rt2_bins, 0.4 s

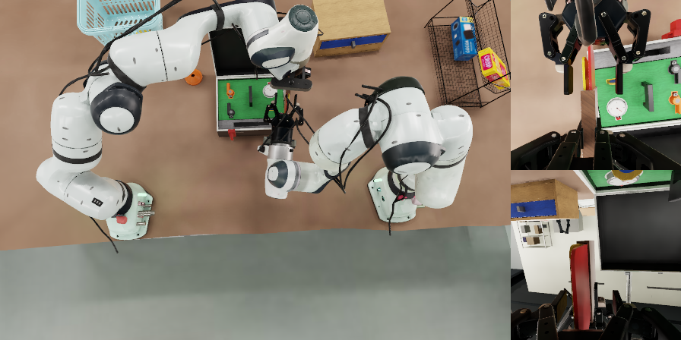R 299 -110 231, 97 -17 18, 17 99 3, 63. L 346 -121 251, 7 -1 -100, 16 99 0, 17. Camera -156 16 1217, 20 0 -98, -6 -100 -1

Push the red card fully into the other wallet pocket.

0 136 127 129 129 129 129 76 128 128 128 128 128 128 254
